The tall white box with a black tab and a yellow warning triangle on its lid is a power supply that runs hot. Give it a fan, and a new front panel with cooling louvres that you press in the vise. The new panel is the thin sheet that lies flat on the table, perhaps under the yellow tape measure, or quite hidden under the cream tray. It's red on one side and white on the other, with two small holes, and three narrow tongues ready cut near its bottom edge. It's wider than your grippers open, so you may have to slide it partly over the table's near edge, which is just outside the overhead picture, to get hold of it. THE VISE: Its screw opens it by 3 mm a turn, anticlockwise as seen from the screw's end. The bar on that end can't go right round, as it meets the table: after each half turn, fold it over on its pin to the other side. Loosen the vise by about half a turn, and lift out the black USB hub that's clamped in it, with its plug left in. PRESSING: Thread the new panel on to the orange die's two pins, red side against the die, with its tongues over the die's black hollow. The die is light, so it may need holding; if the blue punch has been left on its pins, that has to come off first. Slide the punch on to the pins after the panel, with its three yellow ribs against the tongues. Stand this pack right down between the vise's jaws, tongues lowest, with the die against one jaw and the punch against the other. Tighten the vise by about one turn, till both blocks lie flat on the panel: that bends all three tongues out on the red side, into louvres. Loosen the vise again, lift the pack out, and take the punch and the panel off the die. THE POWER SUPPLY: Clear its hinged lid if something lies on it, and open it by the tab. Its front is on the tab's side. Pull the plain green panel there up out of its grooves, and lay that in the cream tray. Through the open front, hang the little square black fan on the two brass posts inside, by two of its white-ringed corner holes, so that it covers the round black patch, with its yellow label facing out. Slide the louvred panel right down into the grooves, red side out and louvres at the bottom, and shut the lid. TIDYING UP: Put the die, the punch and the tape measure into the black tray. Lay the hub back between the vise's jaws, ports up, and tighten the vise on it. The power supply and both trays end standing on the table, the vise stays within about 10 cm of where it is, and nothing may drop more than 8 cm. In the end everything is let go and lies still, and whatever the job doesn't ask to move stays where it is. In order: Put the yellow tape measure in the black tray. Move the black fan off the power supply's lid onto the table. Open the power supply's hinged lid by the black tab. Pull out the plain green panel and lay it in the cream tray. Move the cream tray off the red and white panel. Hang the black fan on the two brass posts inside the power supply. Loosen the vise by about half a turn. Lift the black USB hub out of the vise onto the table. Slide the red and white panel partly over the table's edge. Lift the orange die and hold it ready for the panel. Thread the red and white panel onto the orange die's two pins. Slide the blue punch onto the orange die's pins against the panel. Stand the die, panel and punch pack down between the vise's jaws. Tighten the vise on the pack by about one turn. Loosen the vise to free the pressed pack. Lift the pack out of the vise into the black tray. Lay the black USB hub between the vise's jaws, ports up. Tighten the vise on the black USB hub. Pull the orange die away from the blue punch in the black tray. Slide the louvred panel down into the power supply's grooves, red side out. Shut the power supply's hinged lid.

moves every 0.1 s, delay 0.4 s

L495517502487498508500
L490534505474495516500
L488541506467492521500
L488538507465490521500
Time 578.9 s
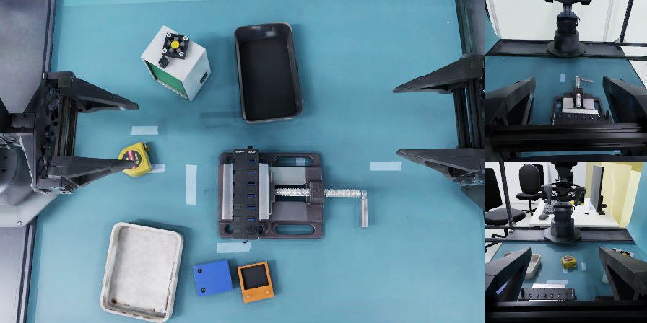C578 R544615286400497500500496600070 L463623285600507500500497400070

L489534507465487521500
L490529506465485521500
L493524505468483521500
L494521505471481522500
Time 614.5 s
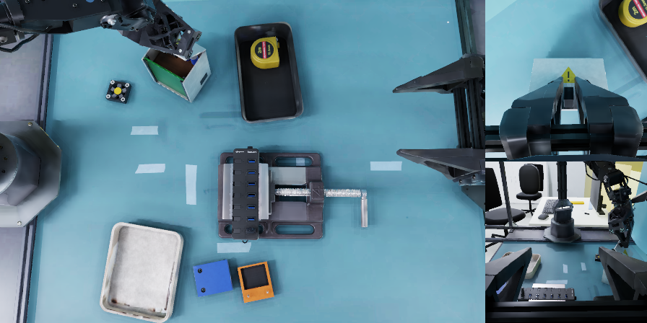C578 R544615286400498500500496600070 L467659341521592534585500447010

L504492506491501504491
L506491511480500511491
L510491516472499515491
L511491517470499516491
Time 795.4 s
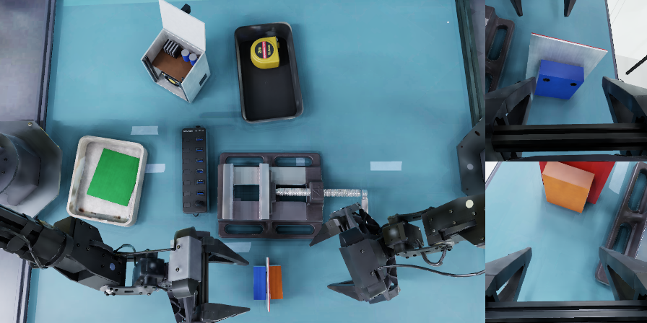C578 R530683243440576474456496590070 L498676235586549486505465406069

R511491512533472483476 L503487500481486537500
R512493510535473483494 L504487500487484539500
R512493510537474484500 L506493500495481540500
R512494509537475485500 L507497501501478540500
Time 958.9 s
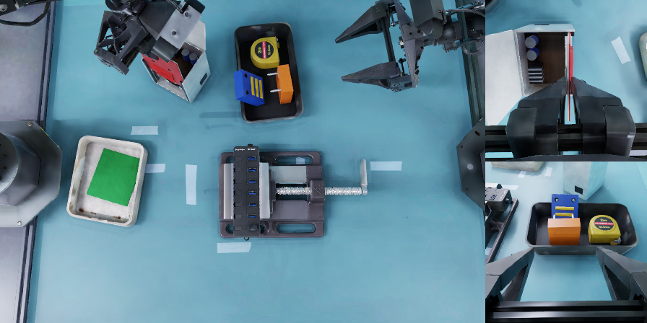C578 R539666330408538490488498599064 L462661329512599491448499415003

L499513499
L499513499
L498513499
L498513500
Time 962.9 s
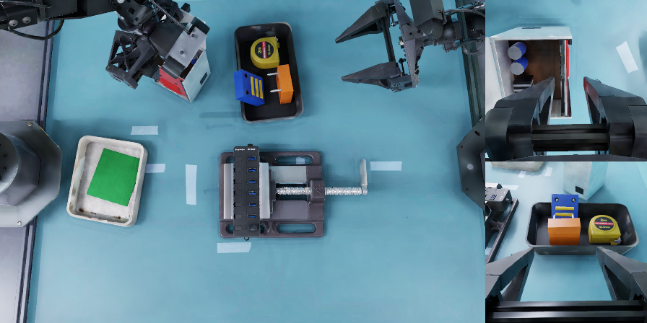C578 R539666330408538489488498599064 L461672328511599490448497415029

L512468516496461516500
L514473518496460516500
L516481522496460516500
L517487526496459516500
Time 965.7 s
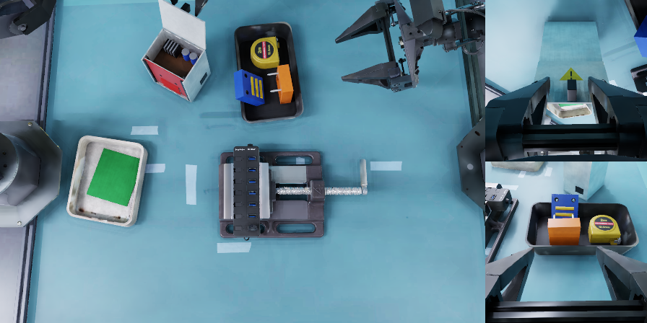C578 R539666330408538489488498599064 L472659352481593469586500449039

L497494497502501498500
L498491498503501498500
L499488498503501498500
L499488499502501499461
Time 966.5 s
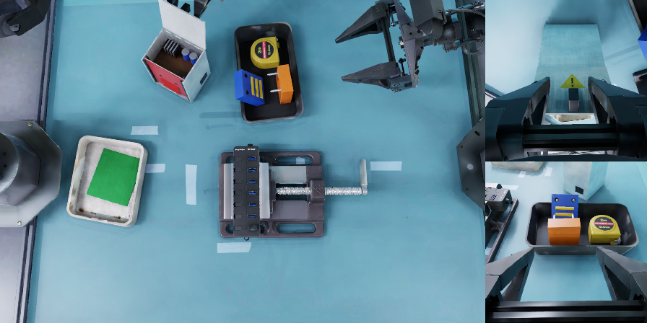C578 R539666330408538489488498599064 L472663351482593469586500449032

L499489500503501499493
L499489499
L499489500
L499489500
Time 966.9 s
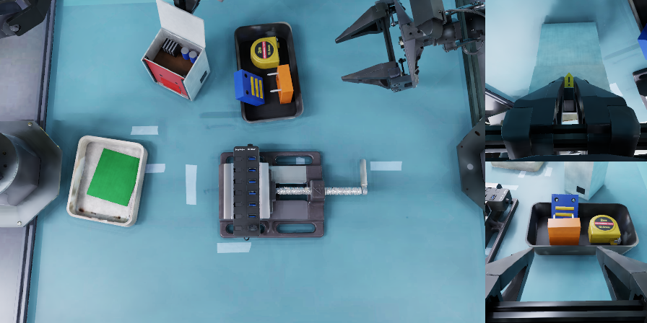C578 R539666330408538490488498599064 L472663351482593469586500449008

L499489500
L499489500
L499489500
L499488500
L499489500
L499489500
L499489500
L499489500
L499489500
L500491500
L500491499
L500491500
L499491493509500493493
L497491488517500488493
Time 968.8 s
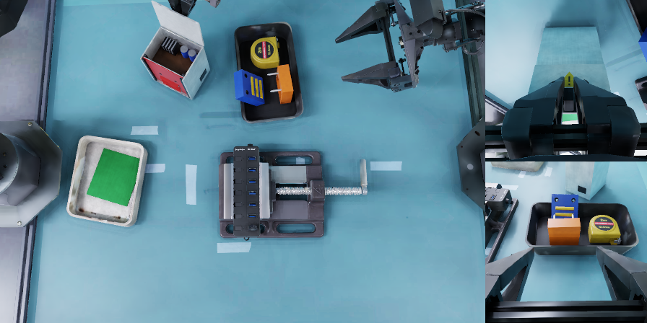C578 R539666330408538490488498599064 L470661350489598483586501448008

L494503485529501482493
L497505490518502488493
L500504495508503495493
L501504500502501499515
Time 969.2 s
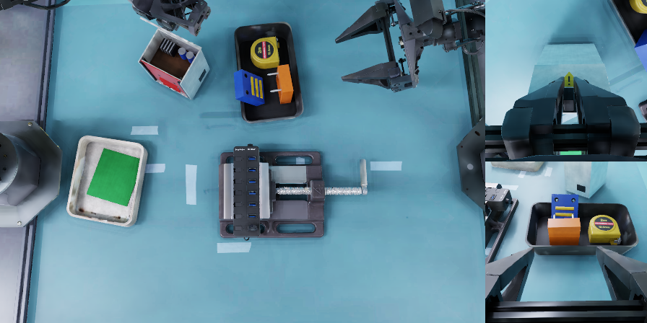C578 R539666330408538490488498599064 L467658344509598517586501448008

L501504500501500500515
L501505500500500500511
L501508499
L500509499
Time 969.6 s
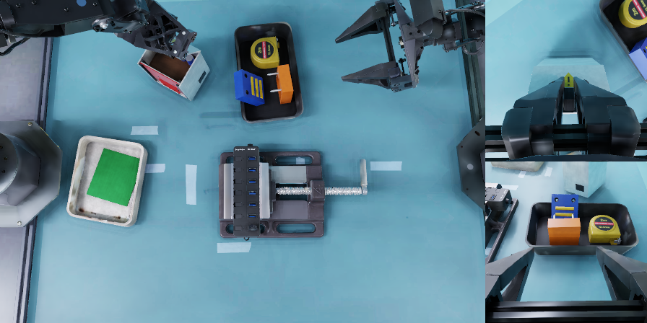C578 R539666330408538490488498599064 L466658341522591535585500447009

L500510499
L501510499
L500510499484500511500
L500510498470500519500
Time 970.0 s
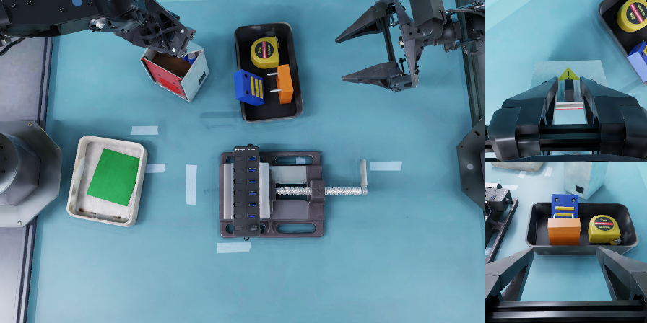C578 R539666330408538490488498599064 L466656341524590537585499447021

L500511500461498524500
L501509501459498525500
L501508500458499525500
L501508499458499525500
L501507499472499516479
L501506501486499508479
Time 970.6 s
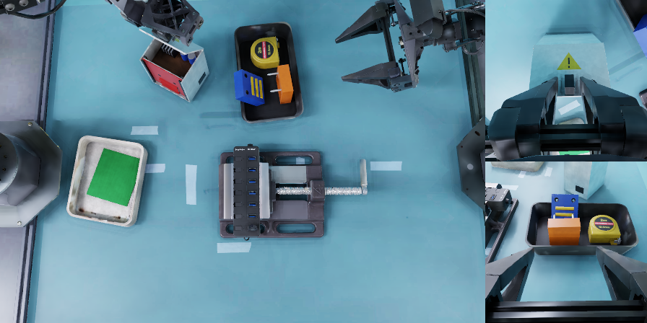C578 R539666330408538490488498599064 L465657340503600505585500447021

L502506501495500502490
L502507501497500501491
L501507501498499501491
L499510496508500494491
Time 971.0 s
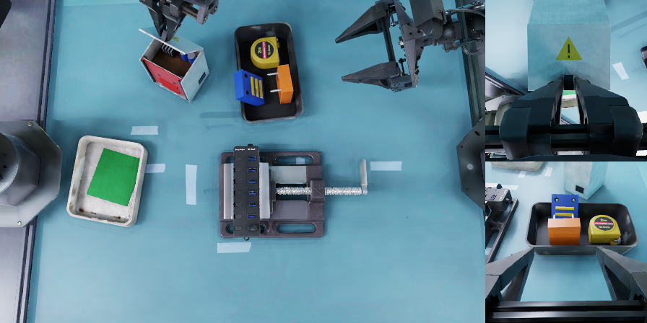C578 R539666330408538489488498599064 L465658339479592467585500448010

L496514491518500488491
L494517489526500485491
L494518489528500484491
L495521491528500483491
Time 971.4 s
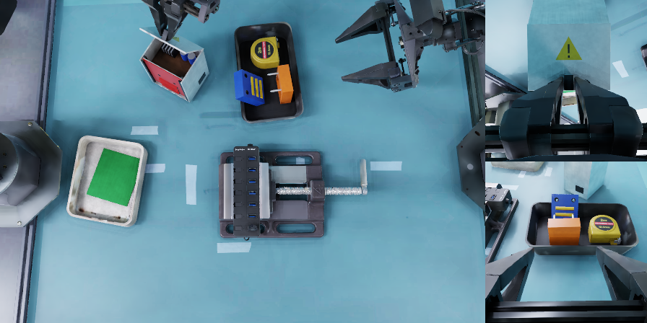C578 R539666330408538489488498599064 L465658339480592467585500448010

L495522491528500483491
L497523493529501483491
L497524494529501484491
L498524497529502484491
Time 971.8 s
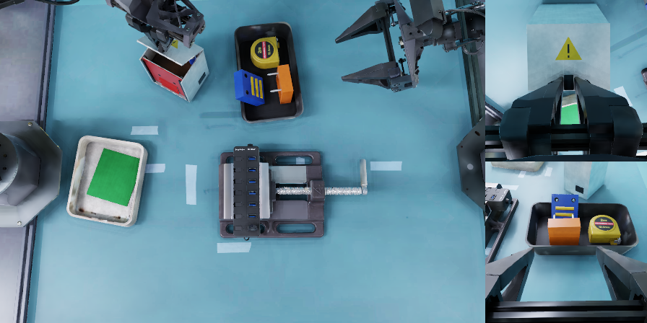C578 R539666330408538489488498599064 L463661336498600496585500448010

L498524498529503484491
L499518500519504491491
L499513500508505498490
L498511500502503503520
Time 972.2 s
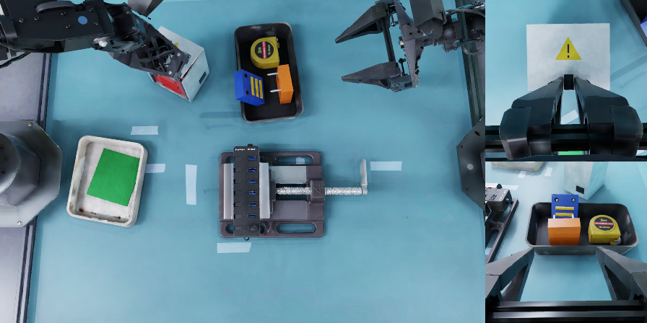C578 R539666330408538489488498599064 L461666333519593532586499449010

L499512499500502503521
L499512499499501503516
L498512498499501503500
L498512498499500503500
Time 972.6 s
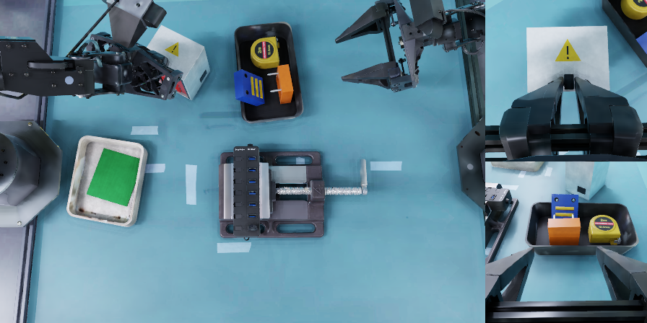C578 R539666330408538489488498599064 L461668333532581549585498448012

L498512498499500503500
L498512498499500503500
L498512498499501504500
L498512498498501504500
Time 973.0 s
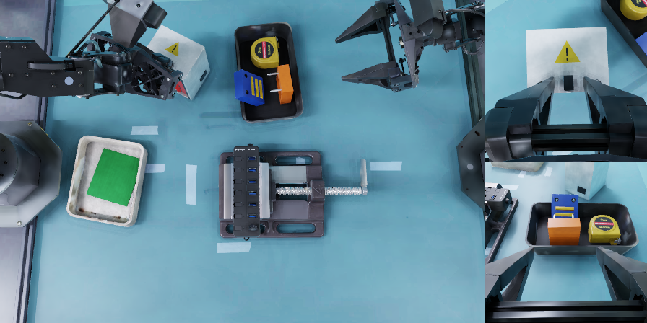C578 R539666330408538489488498599064 L461667333532580550585499447029

L498512498498501503500
L498512498499500503500
L498512498499500503500
L498512498499501503500
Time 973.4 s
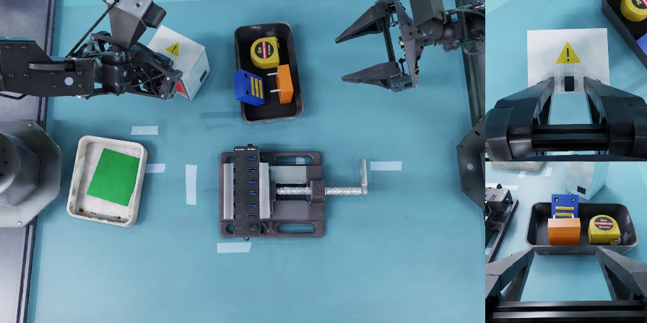C578 R539666330408538489488498599064 L461667333532580550585499448029

L498512498499501504500
L497512498499501504500
L498512498499500503500
L498511499499500503500
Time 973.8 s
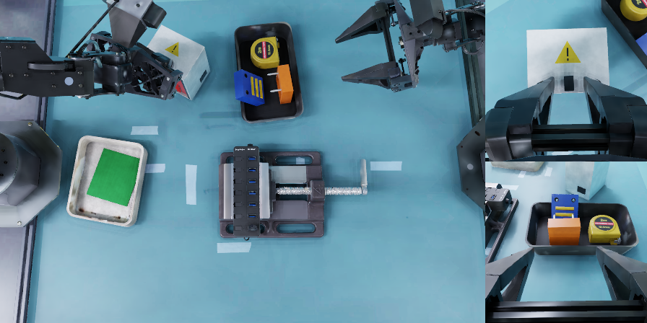C578 R539666330408538489488498599064 L461667333532580550585498447029

L498512498498501503500
L498512498498501503500
L499512498499501503500
L498511498499500503500
L498512498499500504500
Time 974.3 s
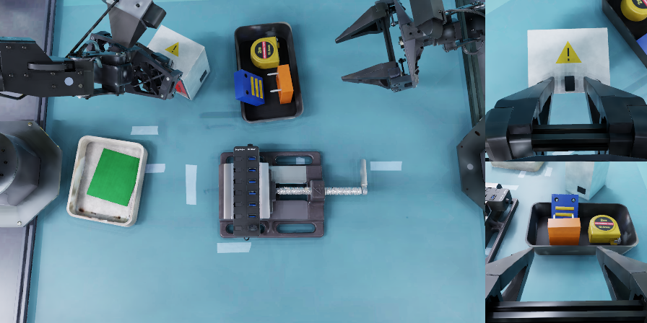C578 R539666330408538489488498599064 L461667333532580550585499448029

L498512498499500503500
L498512498498500503500
L498512498498501503500
L498512498498501503500
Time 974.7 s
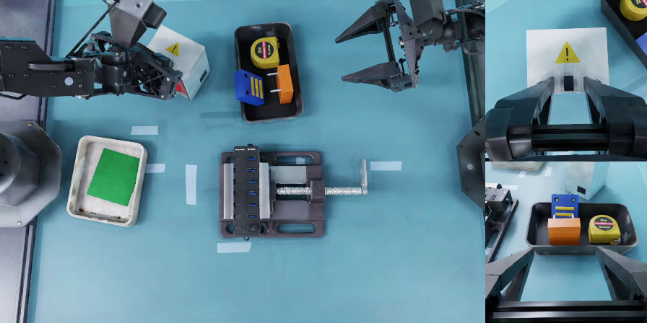C578 R539666330408538489488498599064 L461667333532580550585499447029

L499511498499501503500
L498511499499500503500
L498512498499500504500
L498512498499501504500
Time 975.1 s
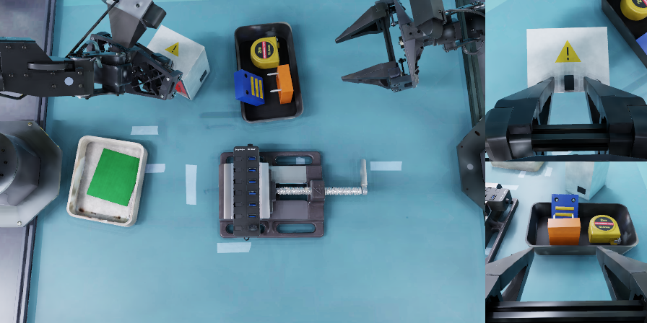C578 R539666330408538489488498599064 L461668333532581550585498448029

L498512498499501503500
L499511499499500503500
L499512498499501503500
L498512498499500503500
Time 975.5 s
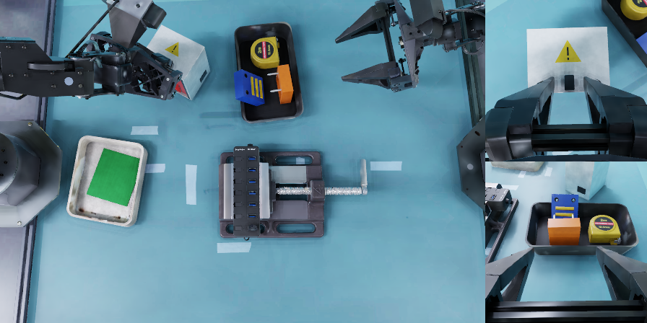C578 R539666330408538489488498599064 L461668333532581550585499448029

L497505496498500503500
L496497493498500503500
L496490493499501503500
L499487492
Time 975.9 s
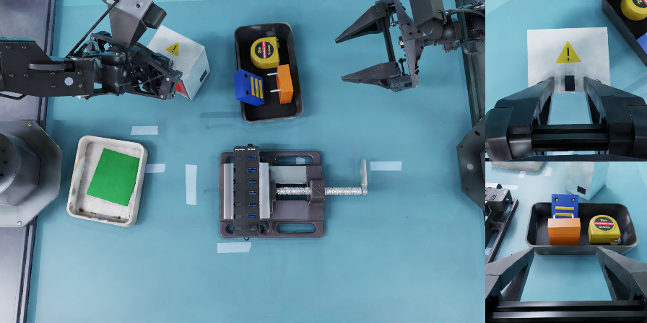C578 R539666330408538489488498599064 L461667334532580550585499447029

L517490491496509506500
L534495489493517510500
L541504490491522513500
L539510491490524514500
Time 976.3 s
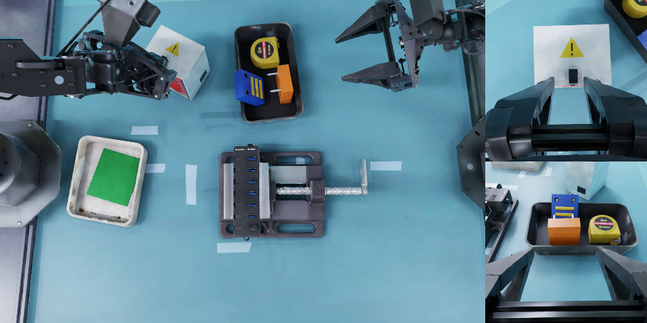C578 R539666330408538489488498599064 L459664332531581550585500448029

L537517493489526515500
L535520496489526516500
L534529496488529517470
L532537495487531518470
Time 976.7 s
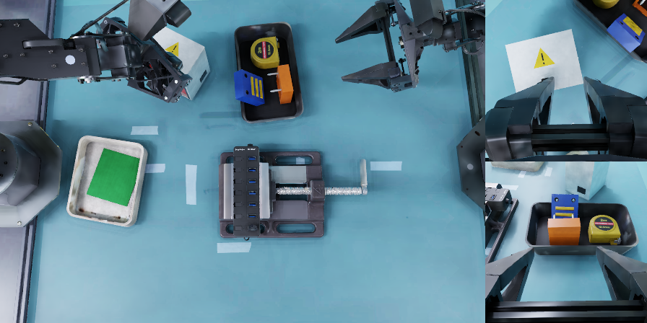C578 R539666330408538489488498599064 L469660328532587538571505429029

L526550496487530518484
L520558497488527517500
L512555498491516510500
L506549499495505505500
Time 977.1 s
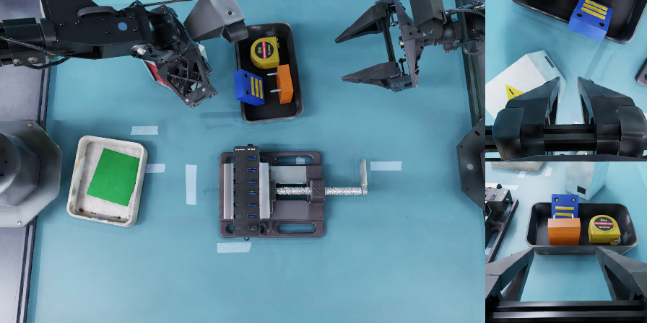C578 R539666330408538489488498599064 L481665325524596517537507408009

L503532501
L500521501
L498515500
L497513499
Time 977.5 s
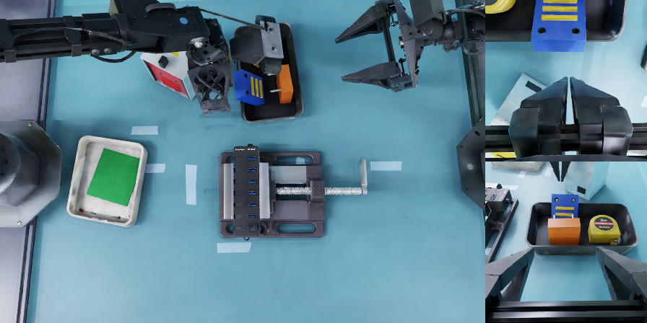C578 R539666330408538489488498599064 L487681323511599501508500400000

L497509499
L497508499
L498508500
L498508500
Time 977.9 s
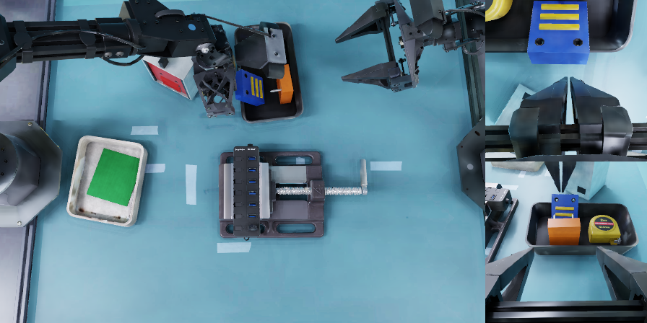C578 R539666330408538489488498599064 L488685323510599500508499400000

L497508500
L498508500
L498508500
L498508500
L498508500
L498508500
L498507500
L498506500
L498505500
L498504500
L498505500
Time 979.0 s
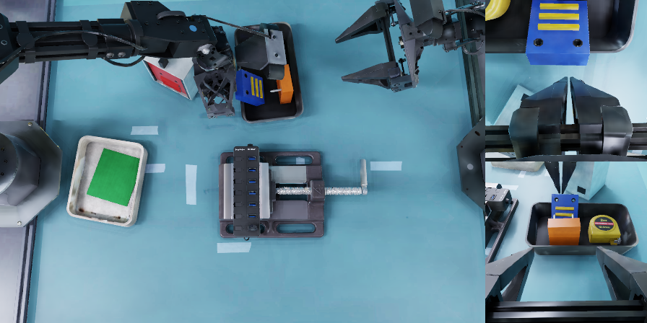C578 R539666330408538489488498599064 L488686323510600500508499400000

L497506500
L498505500
L498504500
L498503500
L499503500
L499503500
L501503501
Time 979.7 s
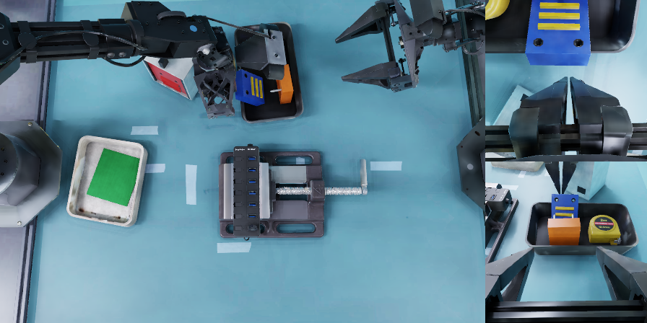C578 R539666330408538489488498599064 L488687323510600500509499400000

L503504503
L506502505
L507500505
L508498504
L509497504
L508497503
L509496503
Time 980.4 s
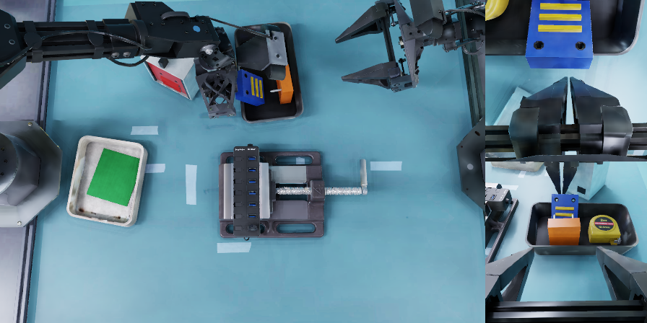C578 R539666330408538489488498599064 L488688323508600499509499400000

L509496502
L508496502
L509496501
L510495501
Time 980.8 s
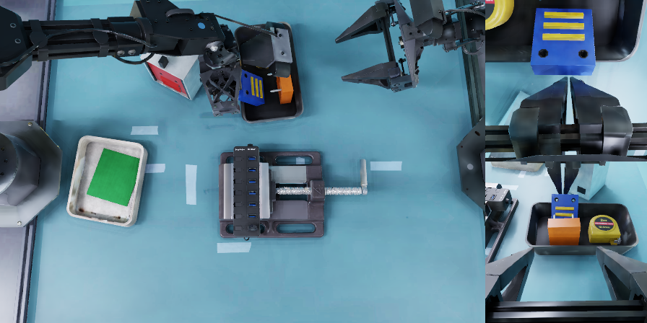C578 R539666330408538489488498599064 L490687324508600499509498400000

L509496500
L509496500
L511495499
L510496500
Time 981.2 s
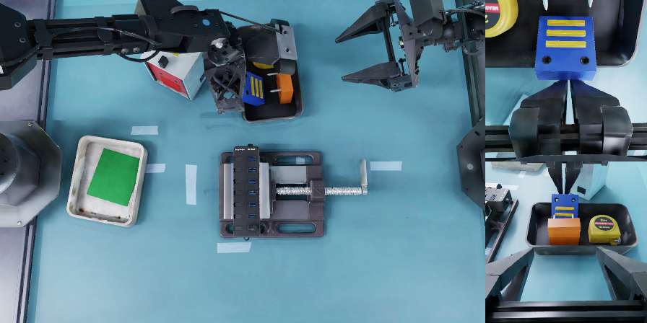C578 R539666330408538489488498599064 L492686325508600499509498400000

L510497499
L510497499
L510496498
L510497498
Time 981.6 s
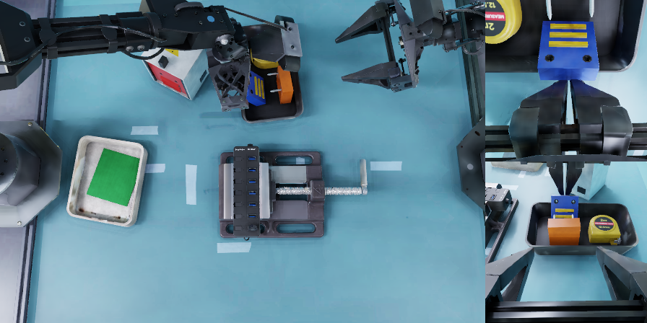C578 R539666330408538489488498599064 L494685326508600499509498400000

L512496498
L510497498
L507498498
L505498498
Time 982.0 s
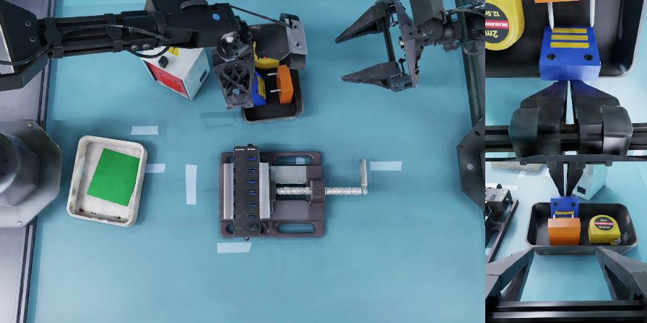C578 R539666330408538489488498599064 L496685326508600499509498400000

L505498499
L505498499
L505498498
L504498498
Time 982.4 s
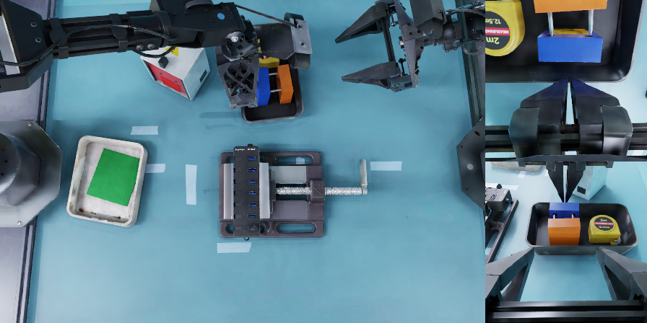C578 R539666330408538489488498599064 L497685326508600499509498400000

L505497498
L504498499
L504497499
L504497499
L505497498
L505497499
L503498498
L503499498
L503499499
L503499498
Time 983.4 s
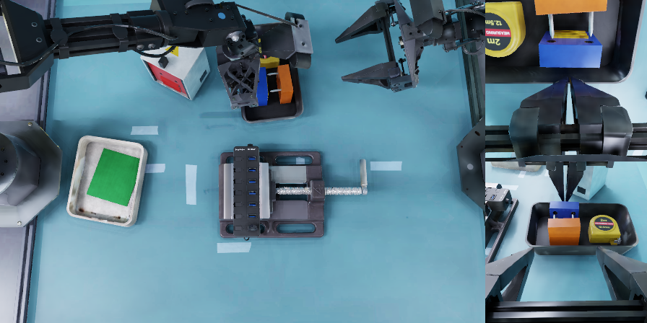C578 R539666330408538490488498599064 L498684326508600499509498400000

L503499499
L503499498
L503500498
L503499498
L503499498
L503499498
L503499498
L503499499
L503500499
L501486499
L499474498
L497460497500500498540
L497450497501500497540
L491446491501500497529
L486446486501500497510
L479454480501500497531
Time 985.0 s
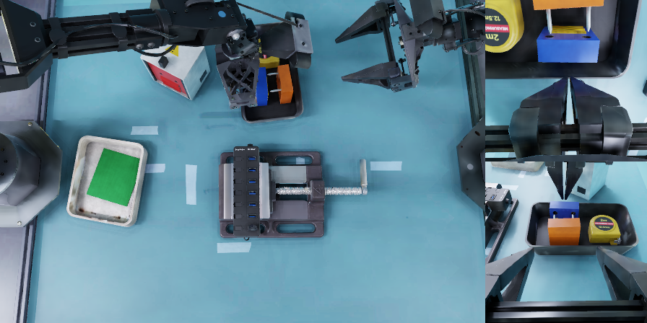C578 R539666330408538490488498599064 L497682326506600498509498400005

L473466476501501498531
L474477478500501499519
L472482478
L470486478
